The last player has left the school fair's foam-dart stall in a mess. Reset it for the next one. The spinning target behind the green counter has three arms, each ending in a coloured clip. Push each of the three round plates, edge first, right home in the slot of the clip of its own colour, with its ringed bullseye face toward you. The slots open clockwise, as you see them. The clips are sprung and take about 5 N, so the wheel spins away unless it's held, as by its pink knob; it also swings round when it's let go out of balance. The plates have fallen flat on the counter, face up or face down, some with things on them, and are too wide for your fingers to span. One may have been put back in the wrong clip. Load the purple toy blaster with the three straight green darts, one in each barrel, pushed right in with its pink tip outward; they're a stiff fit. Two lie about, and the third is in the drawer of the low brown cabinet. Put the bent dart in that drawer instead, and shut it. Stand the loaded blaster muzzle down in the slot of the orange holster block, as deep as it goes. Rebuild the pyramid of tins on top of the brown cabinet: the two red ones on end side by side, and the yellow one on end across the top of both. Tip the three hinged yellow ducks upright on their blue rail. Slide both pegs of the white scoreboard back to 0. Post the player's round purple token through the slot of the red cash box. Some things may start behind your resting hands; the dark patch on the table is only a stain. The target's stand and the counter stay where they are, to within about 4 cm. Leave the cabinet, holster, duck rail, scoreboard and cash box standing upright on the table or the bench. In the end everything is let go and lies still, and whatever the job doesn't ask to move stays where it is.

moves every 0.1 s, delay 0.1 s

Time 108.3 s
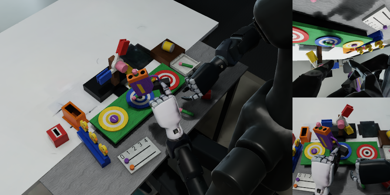C552 R536719429423562513477492403027e621679488 L512702429486498599489401496028e551752335

R502535511498507482500e486495500
R500520505499504490500e487491500
R496516507500504492500
R495520508498506489500
R497519507499504490500
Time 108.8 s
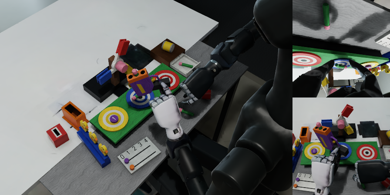C552 R539733433442579518465496407027e617678488 L512702429486498599489401496028e551752335

R498520505499503491500e484494498
R499521505498504490500e482493498
R495517507499505491500
R492505502499502496500
R495507501499501496500
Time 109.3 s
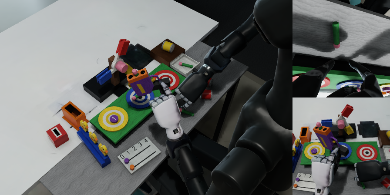C552 R539745437461590521455501411027e611677487 L512702429486498599489401496028e551752335

R498509502499502495500e487493498
R499510502499502495500e486492498
R495504501500501497500
R491500501500501499500
R496504501500501498500
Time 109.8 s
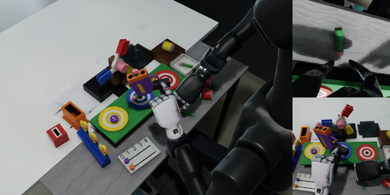C552 R540749439470593521453504412027e606676486 L512702429486498599489401496028e551752335

R498506501499501497500
R498506501499501497500e488492498
R499505500e488490498
R494497499
R491492499
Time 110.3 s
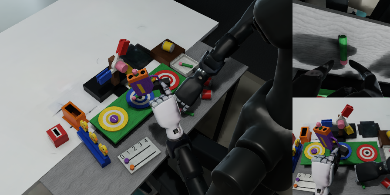C552 R541753440476595521451507413027e603675485 L512702429486498599489401496028e551752335

R496496499
R498498499
R498499499
hold
hold
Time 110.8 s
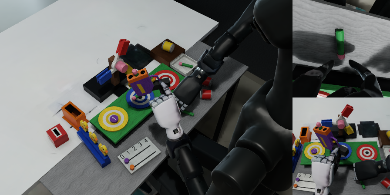C552 R539752440474594521452506413027e602674485 L512702429486498599489401496028e551752335

hold
hold
R499508502
R498517503
R498521502
R501523499
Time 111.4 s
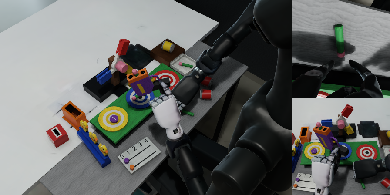C552 R537754441473594521451505413027e601675485 L512702429486498599489401496028e551752335

R502515497499500498474e493507497
R502508497500500499474e495501498
R500502498500500500491
R501502498500499499491
R502503499500499499491
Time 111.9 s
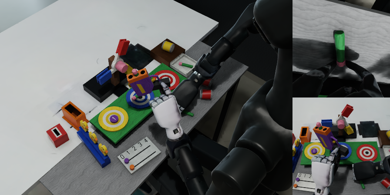C552 R537758440473594521450505413014e600677484 L512702429486498599489401496028e551752335

R502492499
R501481500
R501464500
R499453504
R498464505
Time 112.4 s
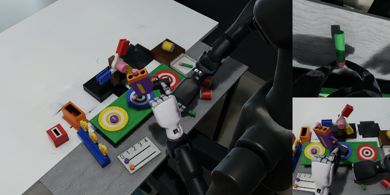C552 R538752438475595519451504413014e600674485 L512702429486498599489401496028e551752335

R498482507
R500495505
R502500502
R502500501
R502500501
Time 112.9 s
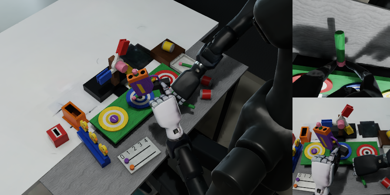C552 R537744440473594520451504413014e601668485 L512702429486498599489401496028e551752335

hold
hold
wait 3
R503481488498499508491
R506462477495497515491
R508451472494495519491
